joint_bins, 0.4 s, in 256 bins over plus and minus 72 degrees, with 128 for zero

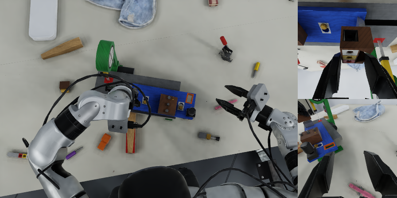R joints 19 -79 -3 1 79 -13 49, 260 -245 112, 70 67 -25, 64 -75 -18, 44. L joints -98 43 -63 4 33 -50 -71, 323 14 131, 45 -19 -87, 38 93 0, 32. Camera 81 8 926, 25 -5 -97, -21 -98 0

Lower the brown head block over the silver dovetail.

128 128 128 128 128 128 128 141 129 127 128 130 130 127 130 0
